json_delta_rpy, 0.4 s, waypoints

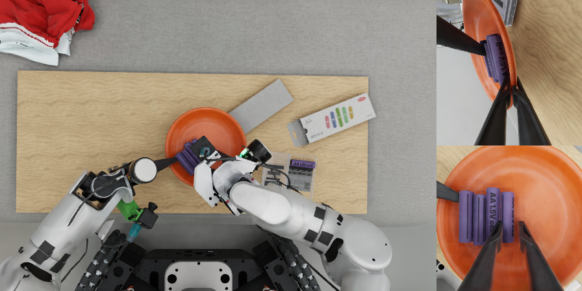R 276 -6 81, 42 40 -82, 69 -72 0, 17. L 251 62 73, 31 -77 -55, -23 51 -83, 4. Camera 287 7 830, 0 -4 -100, 4 -100 4

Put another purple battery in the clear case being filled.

{"right": {"position": {"x": 0.2, "y": -3.1, "z": -4.7}, "rotation": {"roll": 0.1, "pitch": 0.2, "yaw": 0.3}, "grip": 0.40}, "left": {"position": {"x": 0.2, "y": 0.0, "z": 0.2}, "rotation": {"roll": -0.1, "pitch": 0.0, "yaw": 0.1}, "grip": 0.00}}
